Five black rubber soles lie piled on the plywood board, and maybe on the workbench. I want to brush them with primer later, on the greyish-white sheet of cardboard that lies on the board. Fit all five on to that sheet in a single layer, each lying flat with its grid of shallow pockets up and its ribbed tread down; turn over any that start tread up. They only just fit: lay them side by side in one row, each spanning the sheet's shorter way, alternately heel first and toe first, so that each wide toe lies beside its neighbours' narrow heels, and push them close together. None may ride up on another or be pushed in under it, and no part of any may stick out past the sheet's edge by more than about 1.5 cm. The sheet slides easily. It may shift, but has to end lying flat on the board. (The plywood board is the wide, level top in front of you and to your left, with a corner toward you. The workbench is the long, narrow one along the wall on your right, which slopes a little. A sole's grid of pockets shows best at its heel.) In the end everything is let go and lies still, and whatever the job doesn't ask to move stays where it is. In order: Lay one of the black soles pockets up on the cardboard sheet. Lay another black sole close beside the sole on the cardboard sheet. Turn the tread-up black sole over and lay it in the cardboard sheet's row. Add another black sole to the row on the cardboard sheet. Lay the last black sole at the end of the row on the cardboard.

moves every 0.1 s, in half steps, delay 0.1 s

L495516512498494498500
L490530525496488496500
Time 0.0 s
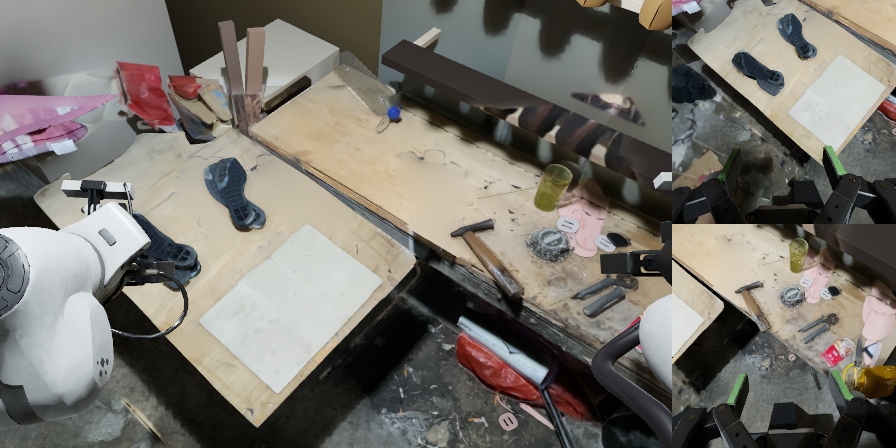C557 R610676347500588547600500499086e596632198 L426675345496587549600504501086e449631197

L480560552489474491500
L471586576485462487500
L467606597481454485495
L466620609477448484495
L464622617475446482493
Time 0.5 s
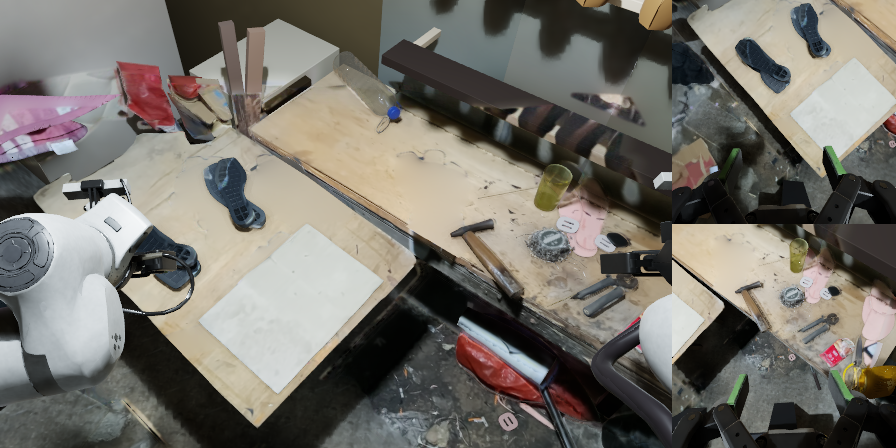C557 R610676347500588547600500499086e596632198 L422689354493591541598499520081e449621212

L463620623475446482500
L461618627477446482500
L461618631478446479500
L463620631478446479500
L463620631478446479500
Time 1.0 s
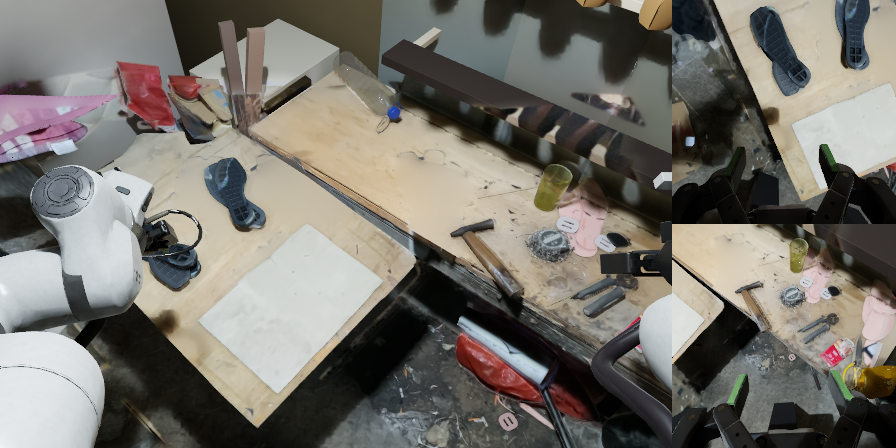C557 R610676347500588547600500499086e596632198 L415711370492597525586494551079e446608246

L463622631479446481494
L463622633481446481494
L463622631481446481494
L463622629479446481500
L465618623479448481500
